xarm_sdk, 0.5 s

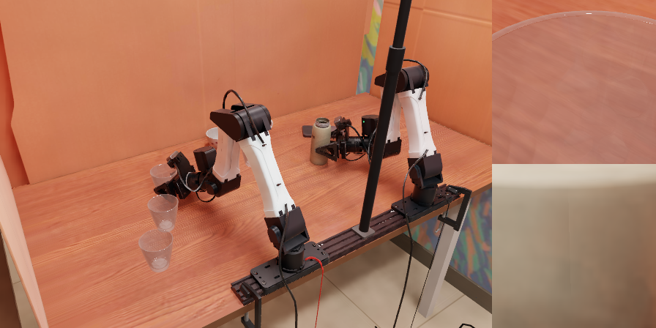R 376 -173 71, 75 65 -15, 66 -76 -2, 91. L 472 377 47, 78 54 -31, 57 -82 1, 91. Camera -588 741 782, 73 -45 -52, -53 -85 0
right.set_servo_cartesian([376.0, -172.8, 71.4, -174.3, -81.3, 35.3])
right.set_gripper_position(845)
left.set_servo_cartesian([472.2, 376.9, 47.2, 178.0, -71.9, 36.9])
left.set_gripper_position(848)

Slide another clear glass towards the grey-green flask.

right.set_servo_cartesian([376.1, -172.8, 71.5, -174.3, -81.3, 35.3])
right.set_gripper_position(850)
left.set_servo_cartesian([484.6, 380.1, 39.1, 181.5, -72.2, 31.9])
left.set_gripper_position(850)
